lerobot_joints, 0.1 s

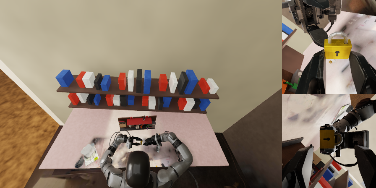R joints -82 -72 64 -2 -72 -54 -41, 244 -34 154, -10 88 -46, -68 28 68, 54. L joints -42 45 -33 13 -26 -45 -59, 254 2 127, -8 -99 -6, -68 10 -73, 30. Camera -69 12 1021, 70 1 -72, 4 -100 3
{"right_j1.pos": -82.4, "right_j2.pos": -71.6, "right_j3.pos": 64.4, "right_j4.pos": -1.6, "right_j5.pos": -72.4, "right_j6.pos": -53.5, "right_j7.pos": -40.9, "right_grip.pos": 68, "left_j1.pos": -42.3, "left_j2.pos": 45.1, "left_j3.pos": -33.4, "left_j4.pos": 13.1, "left_j5.pos": -25.7, "left_j6.pos": -45.0, "left_j7.pos": -58.6, "left_grip.pos": 37}

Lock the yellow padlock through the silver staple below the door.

{"right_j1.pos": -83.1, "right_j2.pos": -72.7, "right_j3.pos": 64.5, "right_j4.pos": -0.6, "right_j5.pos": -74.6, "right_j6.pos": -54.6, "right_j7.pos": -43.7, "right_grip.pos": 69, "left_j1.pos": -42.3, "left_j2.pos": 45.1, "left_j3.pos": -33.4, "left_j4.pos": 13.1, "left_j5.pos": -25.7, "left_j6.pos": -45.0, "left_j7.pos": -58.6, "left_grip.pos": 23}
